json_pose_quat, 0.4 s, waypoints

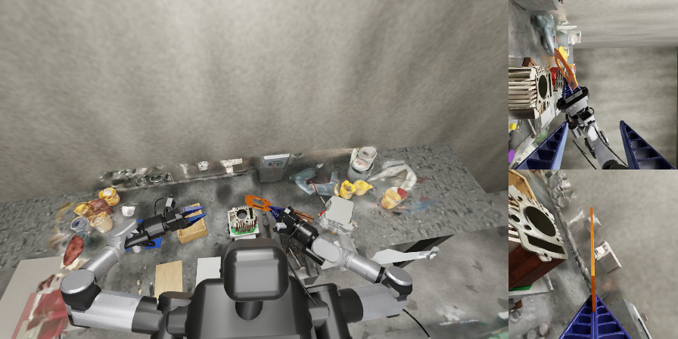R 437 -101 190, 67 74 -7, 47 -34 81, 2. L 390 180 275, 38 -93 0, 0 0 100, 56. Camera -106 -21 1155, 62 -2 -78, -5 -100 -1
{"right": {"position": [0.437, -0.101, 0.190], "rotation": [0.038, 0.458, 0.572, 0.680], "gripper": 0.002}, "left": {"position": [0.390, 0.180, 0.275], "rotation": [0.694, 0.694, 0.136, 0.135], "gripper": 0.056}}

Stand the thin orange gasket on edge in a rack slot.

{"right": {"position": [0.449, -0.121, 0.189], "rotation": [-0.060, 0.620, 0.463, 0.631], "gripper": 0.000}}
